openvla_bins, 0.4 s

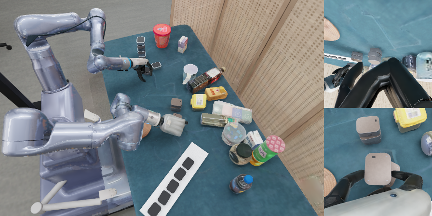R 66 64 933, 12 -7 99, 96 28 -9, 46, tips 8 92 122, -3 131 144, -13 80 91, -31 83 85, -46 81 73. L -78 -163 1030, 54 75 38, 50 -65 57, 55, tips 14 90 123, 31 136 139, 33 73 86, 42 80 64, 58 79 56. Camera 907, 0 -53 -85

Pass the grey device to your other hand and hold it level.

119 117 128 128 97 79 62 128 128 128 128 128 128 128 128 128 128 128 128 128 128 128 136 154 102 132 135 135 153 128 128 128 128 128 128 128 128 128 128 128 128 128 128 128
